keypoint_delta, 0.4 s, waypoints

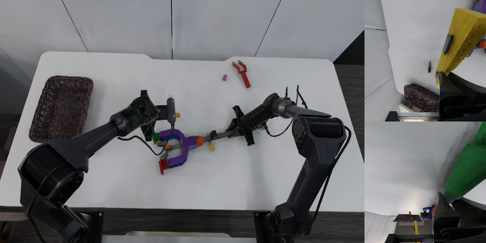R 220 882 348, -52 85 -13, 27 2 -96, 21. L -104 752 353, -10 93 36, 12 37 -92, 11. Camera 903, 2 91 41, 100 -3 0

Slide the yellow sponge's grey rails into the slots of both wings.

R500500500506500480494499520 L494504466476484535504494509
